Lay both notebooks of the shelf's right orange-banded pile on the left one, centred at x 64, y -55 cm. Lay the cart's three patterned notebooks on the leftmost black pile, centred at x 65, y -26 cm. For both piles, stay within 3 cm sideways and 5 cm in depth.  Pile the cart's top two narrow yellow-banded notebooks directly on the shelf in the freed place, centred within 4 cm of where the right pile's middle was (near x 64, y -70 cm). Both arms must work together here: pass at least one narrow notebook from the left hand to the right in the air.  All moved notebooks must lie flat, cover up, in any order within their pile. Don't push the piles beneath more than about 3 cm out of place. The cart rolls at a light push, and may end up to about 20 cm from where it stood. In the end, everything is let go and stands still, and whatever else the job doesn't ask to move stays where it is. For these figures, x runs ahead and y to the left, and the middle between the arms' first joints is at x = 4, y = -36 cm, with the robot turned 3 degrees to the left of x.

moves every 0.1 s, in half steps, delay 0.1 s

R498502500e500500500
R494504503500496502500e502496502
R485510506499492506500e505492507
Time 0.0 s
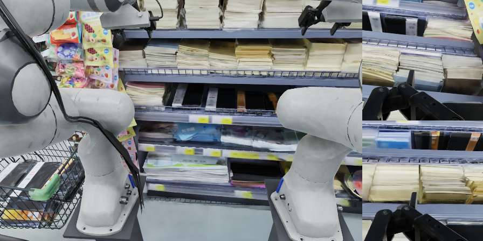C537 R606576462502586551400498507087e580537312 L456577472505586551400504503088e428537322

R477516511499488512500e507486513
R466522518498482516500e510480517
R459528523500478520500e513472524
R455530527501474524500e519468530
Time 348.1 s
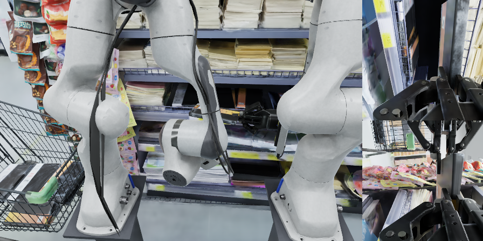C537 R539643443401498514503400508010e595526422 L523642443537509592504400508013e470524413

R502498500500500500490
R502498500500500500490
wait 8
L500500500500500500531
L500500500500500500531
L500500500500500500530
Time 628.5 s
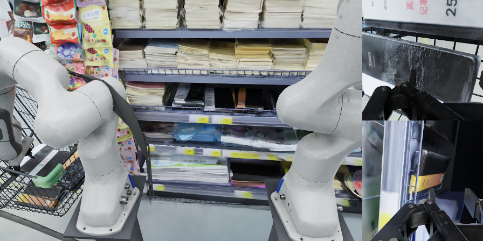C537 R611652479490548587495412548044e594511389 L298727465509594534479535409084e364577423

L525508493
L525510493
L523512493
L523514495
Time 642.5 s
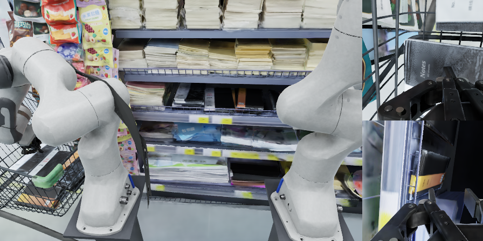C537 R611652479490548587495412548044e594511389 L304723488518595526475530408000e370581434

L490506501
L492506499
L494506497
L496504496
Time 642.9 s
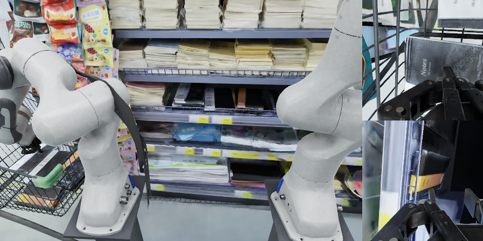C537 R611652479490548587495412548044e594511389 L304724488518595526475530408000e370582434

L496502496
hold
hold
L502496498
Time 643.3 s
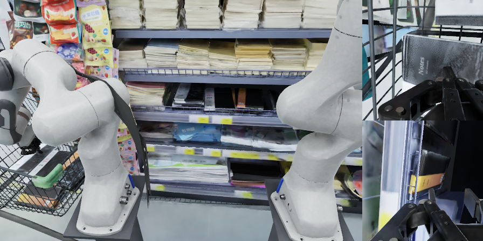C537 R611652479490548587495412548044e594511389 L303724488518595526476529408000e370583434

L502498498
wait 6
L499502494
L495504489
L495510487
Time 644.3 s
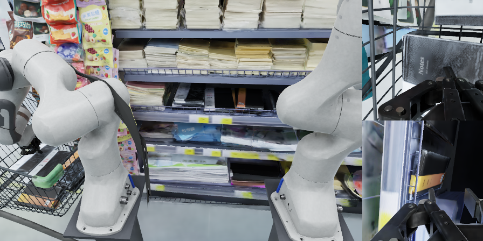C537 R611652479490548587495412548044e594511389 L303724488518595525476529408000e370583434

L497514490
L501518492
L502518496
L504516496
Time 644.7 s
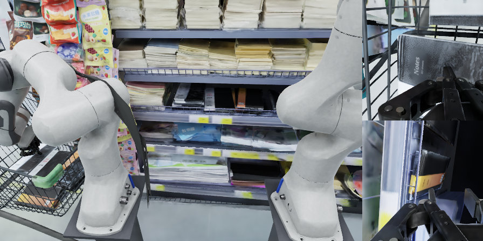C537 R611652479490548587495412548044e594511389 L302725486519595525476529407000e370584433

L507516495502504500500
L511514493
L513514493502506500500
L515514492502508500500
L518514488502508500500
L520514486502508500500
L522514484502510500500
L524512483502510498500
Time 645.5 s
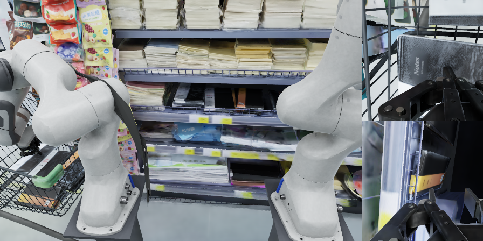C537 R611652479490548587495412548044e594511389 L302725486519595525475529408000e370584433

L526512481502510498500
L526512481500508498500
L526512481500508498500
L526512481500506498500
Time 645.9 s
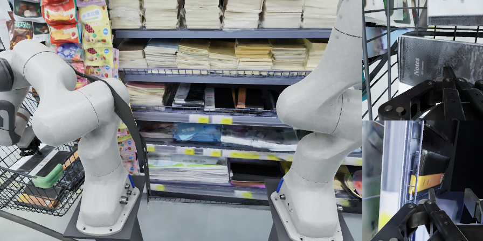C537 R611652479490548587495412548044e594511389 L302725486519595525474529408000e370583433

L526512481500506498500
L526512481500506498500
L524512483
L524514487
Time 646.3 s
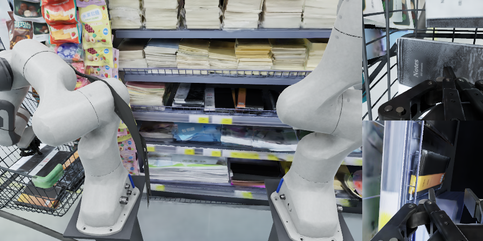C537 R611652479490548587495412548044e594511389 L303725486519595525473530408000e370583433

L520514488
L517514490
L517514492
L515514492
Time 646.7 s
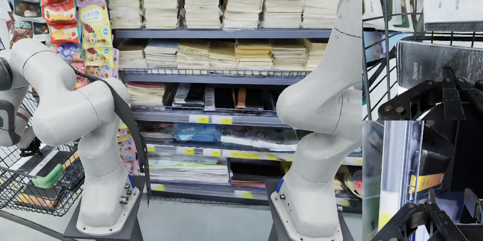C537 R611652479490548587495412548044e594511389 L304725485520595525472530409000e369582433

L515514492
L515514492
L515514492
L515514492
L515514492
L515514492
L515514492
L515514492
L515518494
L513520493
L515522494
L515524492
L517526492
L519526490
L519526490
L522526488
L524524487500504500500
L526524487
L528524485
L528524485
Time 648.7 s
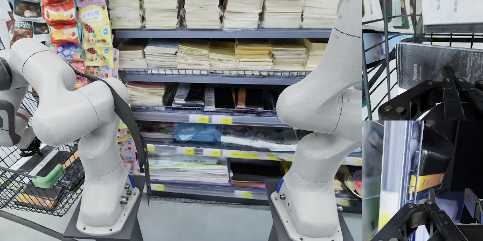C537 R611652479490548587495412548044e594511389 L304725485520595525471530409000e369582432

L528524485
L528524485
L526524485
L524524487
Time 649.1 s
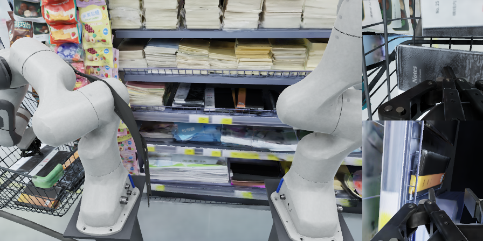C537 R611652479490548587495412548044e594511389 L305725485520595525471530409000e369581432

L522524486
L522524488
L522524488
L522524488
L522524488
L520524488
L520524488
L520524488
L520524488
L520524488
L520524488
L513514489
L509504491
L503490490498498500500
L497478490498494500500
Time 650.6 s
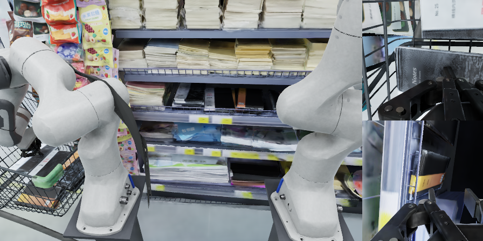C537 R611652479490548587495412548044e594511389 L306725484520595525471530409000e369580432

L492466483498492500500
L484454480496488502500
L476450467492474499514
L471448454488460497500
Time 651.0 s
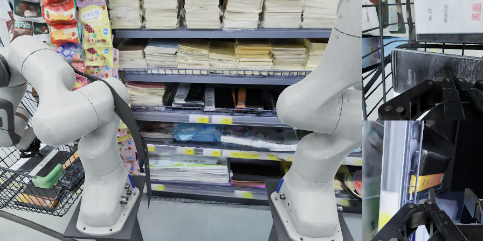C537 R611652479490548587495412548044e594511389 L306723481520595524473529408002e369578432

L473456455487452494500
L479464459485446494495
L484472468485444492500
L485476476485442494500
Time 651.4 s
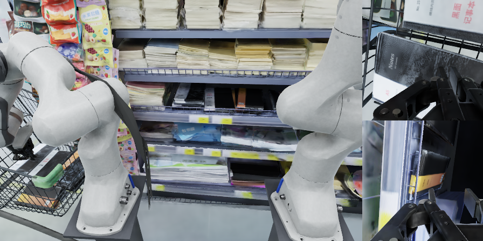C537 R611652479490548587495412548044e594511389 L302720473518596521493522403009e369575431

L484478480487442494507
L482478482486442496507
L478478481486442496508
L476478481486442496500
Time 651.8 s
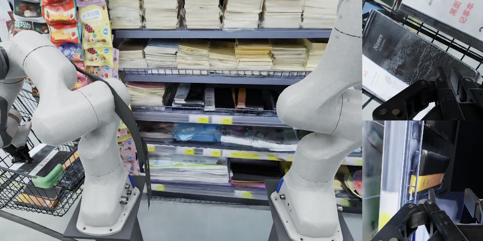C537 R611652479490548587495412548044e594511389 L301720467517597517519514403015e370574432

L474480481486442496506
L474482481486442498500
L474486481488442499507
L472488483488442499500
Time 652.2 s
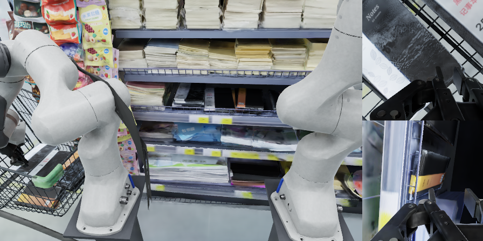C537 R611652479490548587495412548044e594511389 L299720461515598514545506411021e371574433

L472490483488442501506
L470492480486442500500
L470494480486442500500
L470496478488442503500
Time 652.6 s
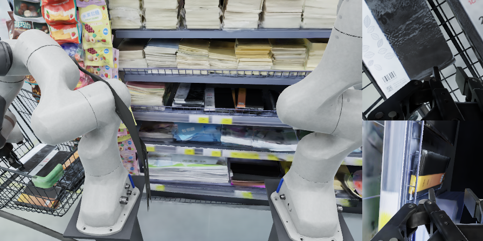C537 R611652479490548587495412548044e594511389 L296719455514598511567499426027e372574434

L472496483488442503500
L473496487488442503500
L476496497487442505500
L479494506487442505500
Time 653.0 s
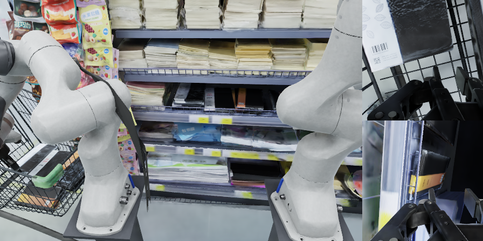C537 R611652479490548587495412548044e594511389 L295720450513599507584493447027e373575435

L482494512487442505500
L484494514487442505500
L482500512491458505500
L481506510495474505500
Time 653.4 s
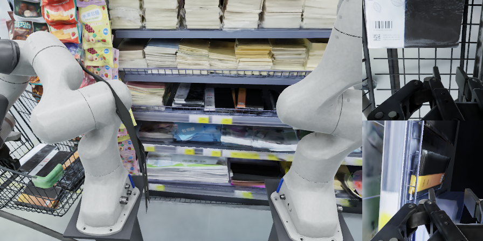C537 R611652479490548587495412548044e594511389 L295720448512599503595490471027e375577438

L479510508498486504500
L477506511500490504500
L476506515502492504500
L475508521502494504500
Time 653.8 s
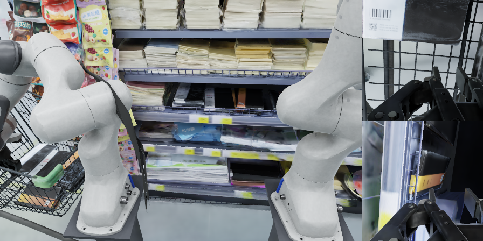C537 R611652479490548587495412548044e594511389 L295722447512599502597489477027e375578438

L475510523502494504500
L475506525504494504500
L473504525504494504500
L473498527504496504500
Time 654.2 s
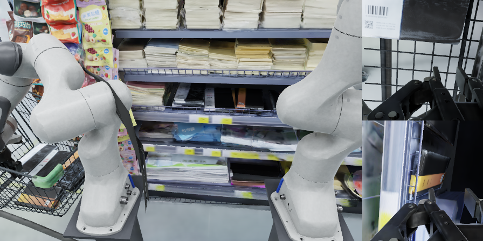C537 R611652479490548587495412548044e594511389 L296724446512599501597488478027e375579439

L471496527504496504500
L471496527504496504500
L471496525504496504500
L475498521504496504500
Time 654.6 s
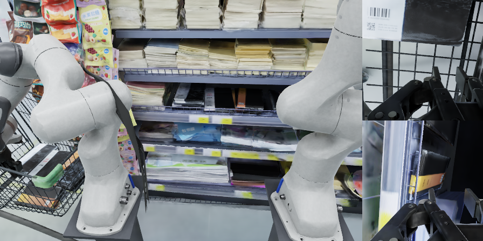C537 R611652479490548587495412548044e594511389 L295724447512599502597489478027e375580439

L484500512
L491502505
hold
hold
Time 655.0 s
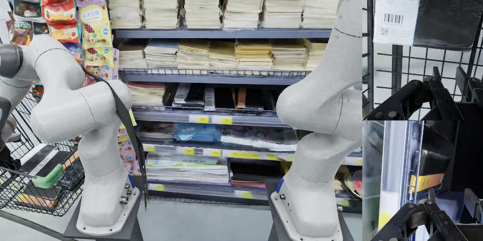C537 R611652479490548587495412548044e594511389 L292724449510599503597490479027e375581439

hold
L502496500
L502496500
L502496500
L504496500
L504496500
L504496500
L504496500
L503504506
L503512512
L504518517
L504524519
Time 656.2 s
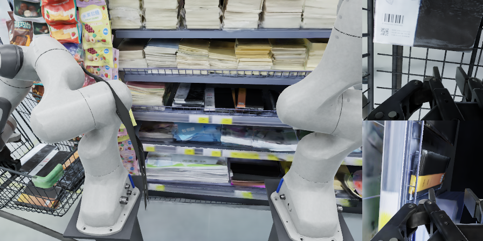C537 R611652479490548587495412548044e594511389 L292724450510599503597490479027e375582439

L502526516
L502528514
L499524512
L497520510
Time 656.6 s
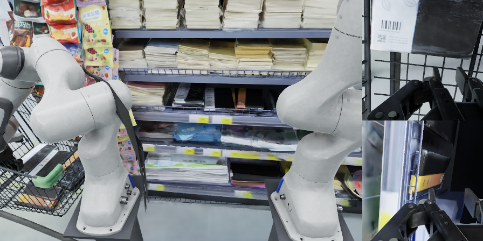C537 R611652479490548587495412548044e594511389 L294726451511599503597490479027e375583439

L497516510
L497514510
L498514514
L500514518
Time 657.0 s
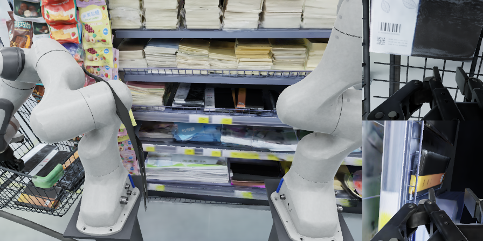C537 R611652479490548587495412548044e594511389 L294726452511599503597490479027e375584440

L501514522
L503514525
L503512525
L507512529
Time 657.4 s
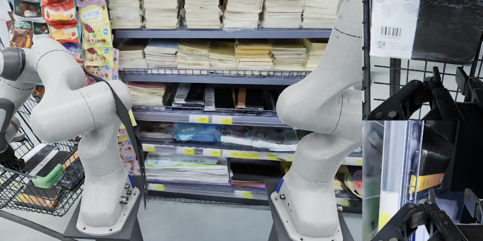C537 R611652479490548587495412548044e594511389 L294726453511599503597490479027e375584440

L507512529
L509512529
L511512529500498502500
L513512528
L515512526
L517512526500496500500
L519512524
L521512525
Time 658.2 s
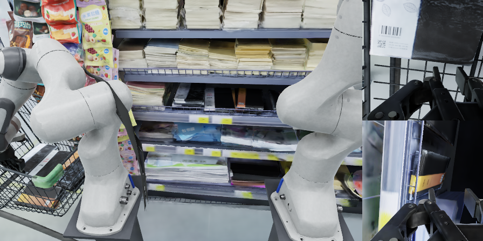C537 R611652479490548587495412548044e594511389 L294726453511599502598490480027e376585440

L523510523502496500500
L525510523
L528510521502496500500
L530510522502494502500
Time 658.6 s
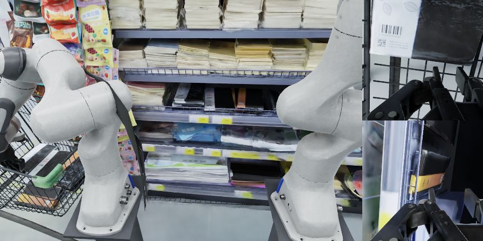C537 R611652479490548587495412548044e594511389 L294726453510599502598490482027e376585440

L532510520
L534510520
L534508520502496500500
L532504520502494500500
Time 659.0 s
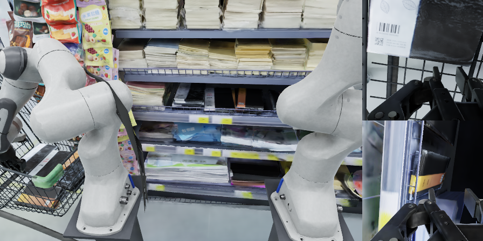C537 R611652479490548587495412548044e594511389 L295727453510600502598491483027e376584441

L532502520502494500500
L532500520502494500500
L530500522
L528498521
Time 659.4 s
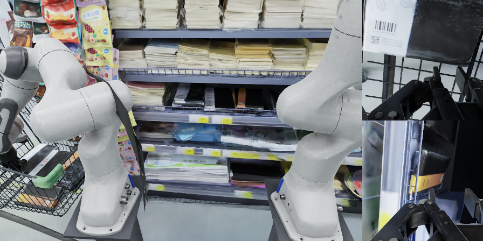C537 R611652479490548587495412548044e594511389 L296728452510600501598491485027e377584441

L525498523
L525496523
L525496523
L523496523
